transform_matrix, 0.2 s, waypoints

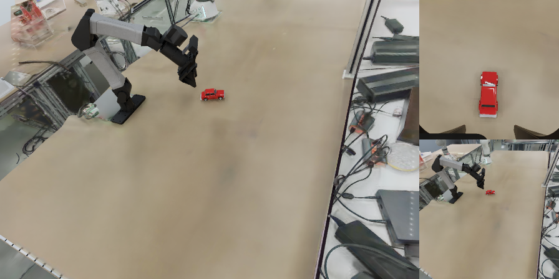R 299 163 111, 57 27 -77, 42 -91 0, 74. Camera 855 -611 749, -39 55 -74, 89 43 -15
matrix: 0.700 0.425 0.575 0.299 0.328 -0.905 0.270 0.163 0.635 -0.001 -0.773 0.111; gripper: 0.074

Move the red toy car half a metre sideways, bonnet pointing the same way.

matrix: 0.708 0.422 0.567 0.298 0.329 -0.907 0.263 0.163 0.625 0.000 -0.781 0.107
